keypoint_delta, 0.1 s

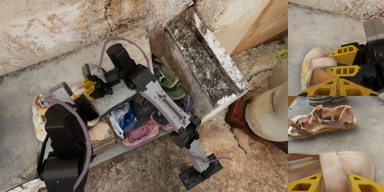R -222 615 258, -91 22 -35, -34 9 94, 22. L -210 528 195, -21 51 84, 88 -27 39, 0. Camera 650, -2 93 36, 100 2 0

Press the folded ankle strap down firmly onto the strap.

R500502501497504511503503499 L496506517501503499500501500
